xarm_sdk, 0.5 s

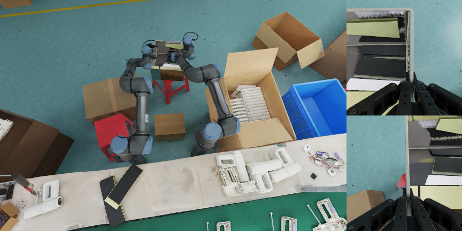R -956 -38 654, -47 12 -87, 23 97 1, 7. L -973 331 649, -39 10 -92, 25 97 0, 7. Camera 324 -2 2049, -40 6 -92, 14 99 0
right.set_servo_cartesian([-955.6, -37.7, 654.1, 179.6, -29.1, 166.8])
right.set_gripper_position(65)
left.set_servo_cartesian([-973.2, 331.2, 649.2, -180.0, -23.5, 165.6])
left.set_gripper_position(63)

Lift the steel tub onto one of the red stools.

right.set_servo_cartesian([-976.0, -34.6, 638.7, 179.6, -28.9, 166.7])
right.set_gripper_position(0)
left.set_servo_cartesian([-993.9, 335.1, 635.5, -180.0, -23.4, 165.5])
left.set_gripper_position(0)
